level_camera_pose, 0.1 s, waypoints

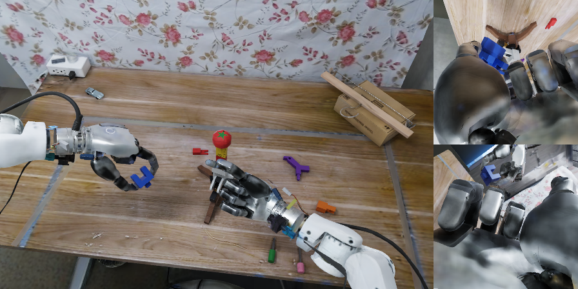R -3 606 396, -72 -58 39, 38 -79 -49, 57, tips 25 -126 249, 25 -194 248, 29 -143 144, 51 -138 138, 63 -148 117. L -174 678 404, 28 94 -19, 67 -4 74, 38, tips -45 147 230, -45 196 230, -14 157 133, 6 159 130, 23 168 117. Camera 891, 0 80 60, 100 0 0
R499651349428442539538421451057t500500500i500500500m500500500r500500500l500500500 L456670351528594481567496574038t500500500i500500500m500500500r500500500l500500500

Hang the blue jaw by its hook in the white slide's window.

R485662348428439534542423452059 L459668352529594481567495574000
